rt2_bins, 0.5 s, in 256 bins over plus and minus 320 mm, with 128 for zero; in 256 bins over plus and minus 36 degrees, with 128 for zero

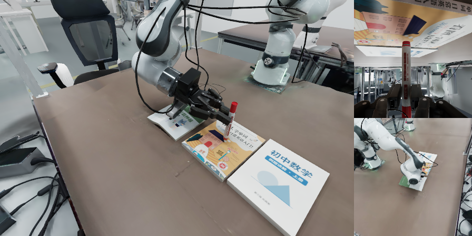R 555 108 119, -25 94 -25, -97 -25 1, 14. Camera 923 289 431, -51 -57 -64, -74 67 0

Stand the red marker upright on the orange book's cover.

0 128 128 123 128 128 128 254
